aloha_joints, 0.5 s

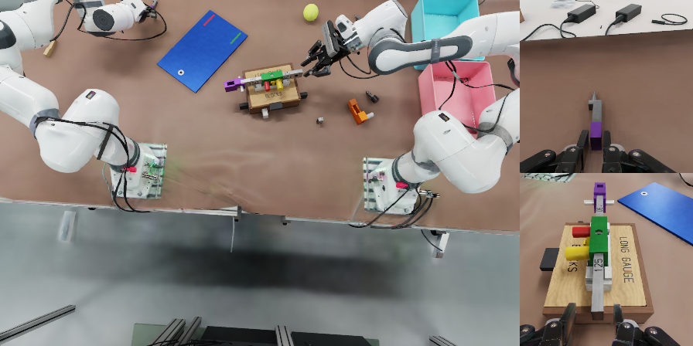R joints 125 -68 -104 -141 -51 154 -47, 380 -138 139, -15 69 -70, 97 23 1, 41. L joints 67 74 -58 -104 144 162 -77, 726 570 23, 78 -12 -62, -15 -99 0, 16. Camera -246 9 1035, 22 1 -98, 6 -100 0
[1.170, 1.291, -1.004, -1.807, 2.514, 2.833, -1.344, 0.19, 2.190, -1.185, -1.808, -2.457, -0.885, 2.691, -0.823, 0.48]

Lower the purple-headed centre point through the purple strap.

[1.181, 1.193, -1.021, -1.854, 2.426, 2.848, -1.332, 0.00, 2.190, -1.185, -1.808, -2.457, -0.886, 2.691, -0.823, 0.47]
